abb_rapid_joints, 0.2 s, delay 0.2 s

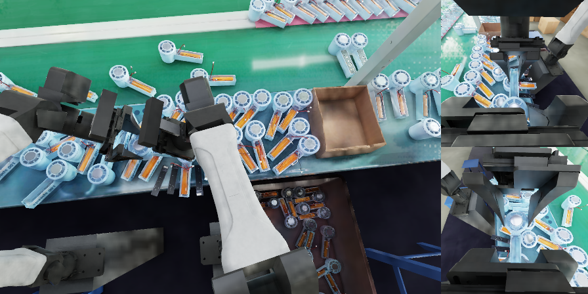R joints 11 80 59 -50 -42 -62, 255 -94 125, 11 70 -71, 99 -16 -1, 23. L joints -23 96 74 -50 52 67, 272 -5 135, -14 -79 -59, -99 17 2, 56. Camera 71 -192 671, 32 -3 -95, -10 -100 0
T_ROB_R: MoveAbsJ [11.4,79.8,58.7,-50.2,-41.5,-62.0], vmax, fine, tool0;
T_ROB_R: g_MoveTo 22.7;
T_ROB_L: MoveAbsJ [-23.2,96.1,73.5,-50.2,51.8,67.3], vmax, fine, tool0;
T_ROB_L: g_MoveTo 55.8;

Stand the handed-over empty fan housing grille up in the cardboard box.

T_ROB_R: MoveAbsJ [11.6,79.6,58.5,-50.4,-40.3,-61.6], vmax, fine, tool0;
T_ROB_R: g_MoveTo 0.0;
T_ROB_L: g_MoveTo 43.3;
